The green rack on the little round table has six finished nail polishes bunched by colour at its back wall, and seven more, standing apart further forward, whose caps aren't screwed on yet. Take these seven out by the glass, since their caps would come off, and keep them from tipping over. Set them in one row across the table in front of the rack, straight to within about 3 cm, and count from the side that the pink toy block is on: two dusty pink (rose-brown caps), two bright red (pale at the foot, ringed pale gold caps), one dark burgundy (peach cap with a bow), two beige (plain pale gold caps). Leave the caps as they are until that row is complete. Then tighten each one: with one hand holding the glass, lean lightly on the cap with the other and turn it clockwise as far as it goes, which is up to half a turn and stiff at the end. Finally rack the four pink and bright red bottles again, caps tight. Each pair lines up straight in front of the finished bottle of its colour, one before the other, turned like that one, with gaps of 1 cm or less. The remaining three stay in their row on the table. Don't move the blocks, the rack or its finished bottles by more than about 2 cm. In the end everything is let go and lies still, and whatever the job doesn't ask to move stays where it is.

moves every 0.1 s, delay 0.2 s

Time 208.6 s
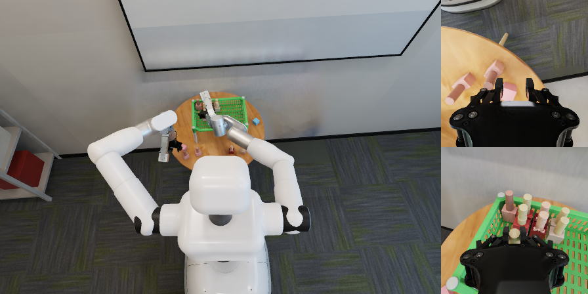C561 R471785462471557577407500464015e556745363 L432806413500600500599500485029e394701355

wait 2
R499501506
R499503511
R501503509
R501503507
R500502507
R500502508
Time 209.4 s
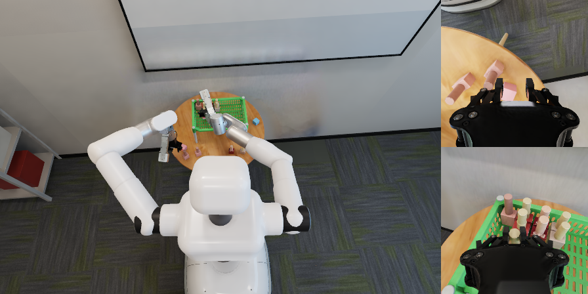C561 R471786465470557577407500464015e554744364 L432806413500600500599500485029e394701355

R500502507
R500504506
R500505506
R500505505
R500502503
